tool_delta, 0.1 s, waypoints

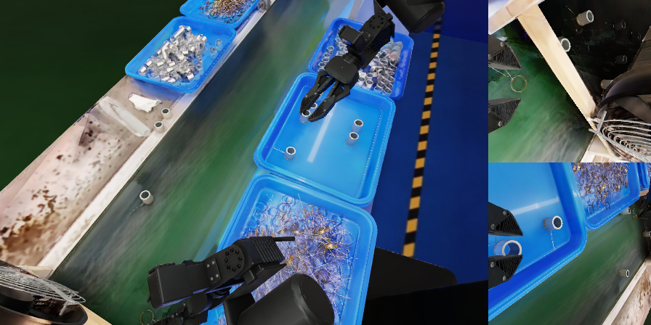R 168 526 474, -59 64 -49, -64 0 77, 25. L -161 557 15, -73 64 -26, -34 0 94, 38. Camera 596, 0 85 52, 100 0 0

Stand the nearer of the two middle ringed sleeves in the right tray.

R482500502500500500490 L500500500500500500502
